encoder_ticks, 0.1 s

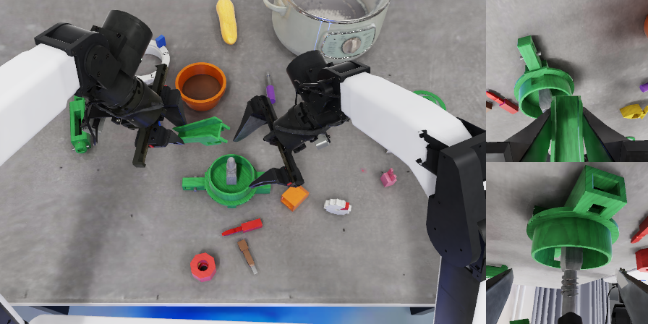R joints 26 119 91 -50 -45 99, 335 -6 80, -21 69 -69, -95 -32 -4, 88. L joints -21 102 87 -57 22 -103, 351 103 135, 9 -45 -89, 98 -13 17, 24. Camera 4 -1 706, 46 0 -89, 3 -100 2
2343,3403,3081,1477,1532,3179,88,1810,3206,3038,1394,2304,874,24

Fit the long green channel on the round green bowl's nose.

2339,3406,3081,1454,1541,3189,88,1783,3224,3056,1330,2192,822,0
